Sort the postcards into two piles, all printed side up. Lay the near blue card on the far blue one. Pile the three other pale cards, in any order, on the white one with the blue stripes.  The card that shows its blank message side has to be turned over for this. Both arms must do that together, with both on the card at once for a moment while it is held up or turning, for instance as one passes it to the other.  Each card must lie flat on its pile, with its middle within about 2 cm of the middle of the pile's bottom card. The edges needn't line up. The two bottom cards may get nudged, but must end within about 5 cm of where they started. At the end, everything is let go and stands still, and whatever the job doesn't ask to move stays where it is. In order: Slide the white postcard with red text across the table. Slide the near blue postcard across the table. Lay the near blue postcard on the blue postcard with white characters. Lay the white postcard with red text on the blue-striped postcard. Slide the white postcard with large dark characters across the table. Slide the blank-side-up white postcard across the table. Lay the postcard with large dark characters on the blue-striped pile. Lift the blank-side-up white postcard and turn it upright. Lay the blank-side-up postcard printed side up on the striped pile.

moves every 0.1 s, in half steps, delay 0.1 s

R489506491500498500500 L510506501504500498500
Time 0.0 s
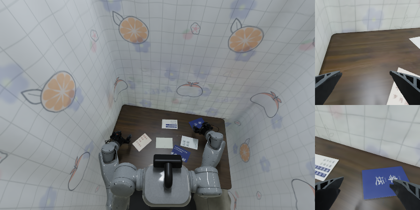C556 R588779387477559577597505525079e572770271 L439774367525557578595500470079e444762243

R479510483502494500500 L518514505508500497500
R462518470502490500500 L532528506514502495500
R449526461502488502500 L542536505518502493500
R443530456502488502500e451500453 L548542503517500491500
R445530456502488500500e449498453 L548542505515500491500
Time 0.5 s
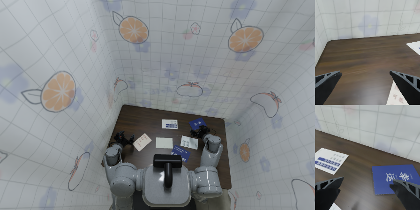C556 R580783380472557577595504532079e568770264 L446778369527545585595501469079e453763240

R447526457504488502500 L548542505515502491500
R447528455502488502500 L547540507518502493500
R445528456502488502500 L542542505508500495500
R445528456502488500500 L542540503
R447528455502488500500 L538530503486502503500
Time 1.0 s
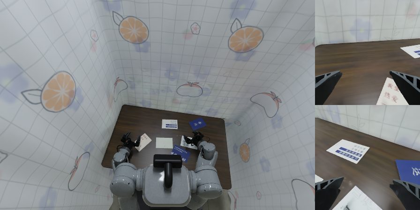C556 R566789370463555575591503542079e558768252 L457787371529533590595500469079e464762237

R447528455502488502500 L534528504474502508500
R447528455502488502500 L533516510477502510500
R447528455502488500500 L535514510480502507500
R445528456502488502500 L541520511490502503500
R445528456502488502500 L547524513
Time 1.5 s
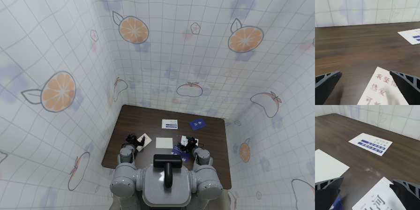C556 R553796359455552572585501552079e552764241 L465795372527551581595500468079e464763240

R449526457502488502500e503476456 L547532509502502498500
R455524463502490500500e511480461 L541528507
R466522468500492500500 L530524504
R472522476500494502500 L522520505500502500500
R481520483500494500500 L516520505
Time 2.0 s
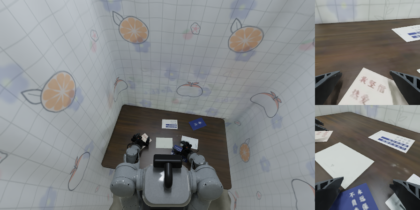C556 R543801351449550570580500559079e551759232 L474802374528551582594500467079e467764242

R483518485 L512518503
R485514489 L512514503
R487514489500498500500e513496489 L508512503
R491510493e518498493 L506506502
R496510494 L502506502
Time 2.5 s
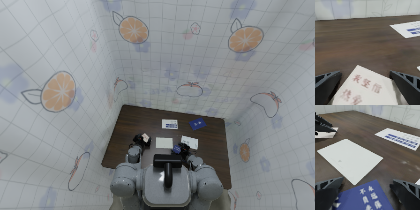C556 R539804348447550569579499561079e552757230 L477805374529551581594500467079e468764242

R498510498 L502508502
R498512498 L502510500
R498512498 L500510500
R498510500 L500512500
R498508500 L500512498
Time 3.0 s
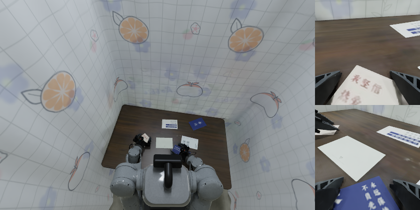C556 R539806348447550569579499562079e553757229 L477806375529550582594501466079e468764242

R500508498 L500510496
R500508496 L500510496
R500508496 L500510496
R500508496 L498510496
R500508496 L498512496
R500508496 L500510496
R500508496 L500510496
R501508484 L501510482
R504508472 L502508468
R507508453 L506508443
R512508441 L509508427
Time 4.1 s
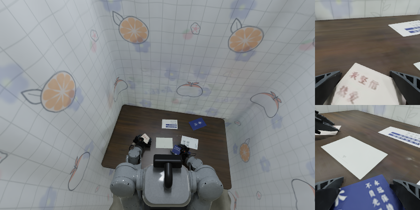C556 R539806345446549569578499562079e553755227 L478806371529549582594501467079e469762239

R514508433 L511508421
R514508433 L511508423
R514508433e507456457 L511508423
R514508433e509454459 L511508423
R512508433 L511510421
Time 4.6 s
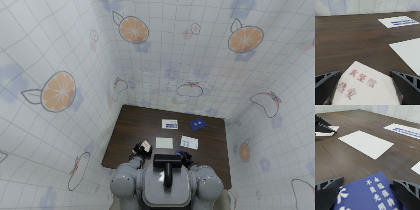C556 R541806330446548569579499562079e552745217 L480806353529549582594501467079e471750224

R512508433 L511510421
R514508433 L511508421e491438453
R514508433 L511508421e489436455
R514510433 L513510419
R513510431e506452476 L511510421
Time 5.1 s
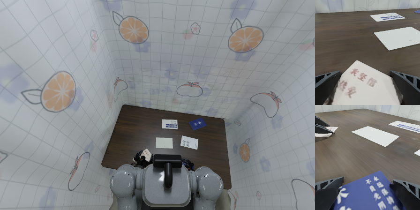C556 R543806315446548569578499562079e551734209 L483806335528549582594501467079e470735212

R513510431e507454478 L511510421
R511510429 L511510419
R510510443 L510510433
R509510455 L507510449
R506506474 L504506472e487480493
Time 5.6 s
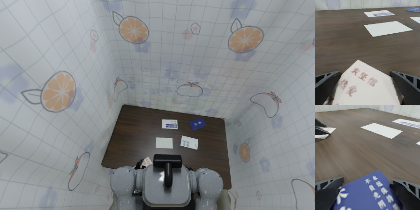C556 R545806302446548569578498562079e552723204 L485806319529549582594501467079e470721206

R505502486 L503502486e486490495
R503480492493504511500 L503482492507508508500
R502460494492508523500 L502462496517514515500
R509464489494508526492e498490498 L493466488521514517492
R517480479492510527492e496500500 L485480479519514519492
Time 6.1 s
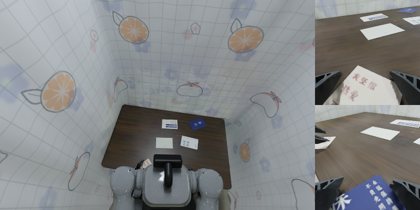C556 R546801299443545569580511559078e553720203 L485801316530544584592510461077e467716204

R526488476492514529490 L478490469520518523490
R526486472490512531493 L478486469524518524494
R528488470488512531491 L476488468524518524492
R526488472490512531494e494506502 L478490469522518523494
R515496481493506518500e484512505 L483496481511510513500
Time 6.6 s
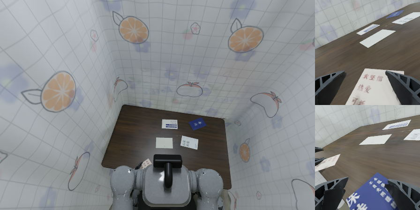C556 R551796293440533573579538548063e555719202 L481796310536532588580538453064e463713203

R519492487495510518494 L485492481513510515494
R521480483494512528494 L482482477521516521494
R519480479490512529492 L480480477520516523492
R515476483490510527495 L485476483519514521495
R507486489495506516500 L489486491511508511500
